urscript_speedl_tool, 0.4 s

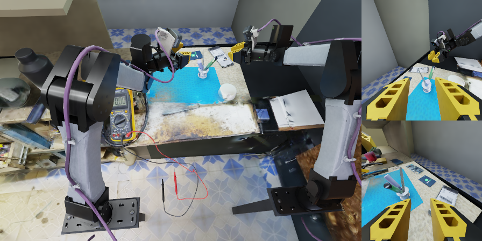R 239 467 632, -85 29 45, 47 2 88, 31. L 27 401 545, 81 1 59, 59 9 -80, 43. Camera 584, 3 86 51, 100 -3 0

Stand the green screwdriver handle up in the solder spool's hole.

speedl(in_tool([0.000, 0.000, 0.000, 0.00, 0.00, 0.00]), a=5) # right
rq_move(168) # right
speedl(in_tool([0.000, 0.000, 0.001, 0.00, 0.01, 0.01]), a=5) # left
rq_move(132) # left
